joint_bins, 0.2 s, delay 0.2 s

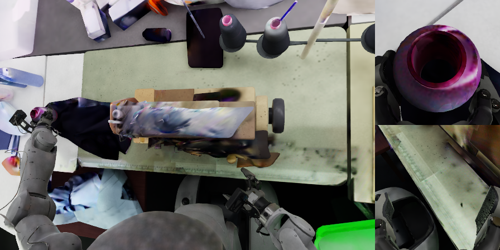R joints -146 -52 87 -128 -90 -23 -8, 155 -102 100, 51 75 -41, 83 -56 0, 109. L joints 66 -30 -54 -40 -1 9 0, 396 807 67, 57 61 -55, 74 -68 1, 86. Camera 305 -196 947, 5 30 -95, 2 -95 -30

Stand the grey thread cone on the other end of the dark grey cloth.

128 128 128 128 128 128 128 230 124 124 129 136 131 124 128 103
